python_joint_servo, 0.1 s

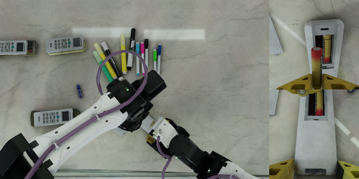R joints 56 84 13 30 3 4, 186 -58 13, 48 57 -67, 77 -64 0, 44. L joints -50 113 84 -59 7 -98, 224 5 57, -9 -10 -99, 74 -68 0, 9. Camera 151 -1 847, 20 1 -98, 0 -100 -1
right.servo_j([0.971, 1.464, 0.221, 0.515, 0.059, 0.068])
right.gripper.move(0.044)
left.servo_j([-0.874, 1.976, 1.461, -1.026, 0.121, -1.702])
left.gripper.move(0.009)

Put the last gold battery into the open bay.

right.gripper.move(0.034)
left.servo_j([-0.867, 1.979, 1.466, -1.026, 0.163, -1.739])
left.gripper.move(0.003)
